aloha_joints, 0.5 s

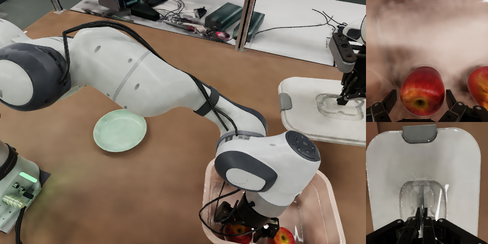R joints 28 -2 -9 -126 0 123 -83, 493 -360 241, 0 0 -100, 97 22 0, 8. L joints -59 59 -33 -70 16 114 -92, 90 -183 46, -25 8 -97, 9 -99 -11, 88. Camera -102 -99 733, 57 22 -79, 36 -93 0
[-1.024, 1.036, -0.571, -1.219, 0.277, 1.993, -1.600, 1.00, 0.487, -0.030, -0.164, -2.197, -0.007, 2.152, -1.451, 0.09]

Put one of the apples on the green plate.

[-1.039, 1.044, -0.551, -1.223, 0.291, 2.017, -1.619, 1.00, 0.487, -0.030, -0.164, -2.198, -0.007, 2.152, -1.451, 0.00]
